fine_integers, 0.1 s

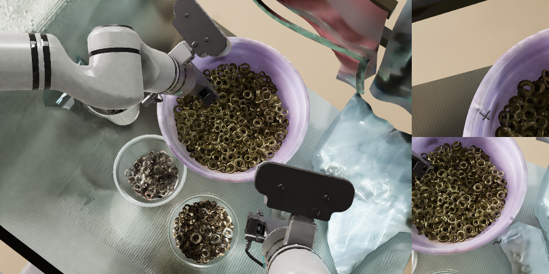R 313 -223 167, 28 12 -95, 38 -93 0, 39. L 465 -1 67, 41 -13 -90, -32 -95 -1, 15. Camera 227 -156 800, 20 14 -97, 57 -82 1
31324,-22265,16733,-29869,-5884,-4589,3878,46528,-137,6721,29663,-4871,6691,1513

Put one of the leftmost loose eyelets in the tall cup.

31321,-22254,16726,-29862,-5852,-4608,3828,46234,-224,7338,29610,-4690,6678,0
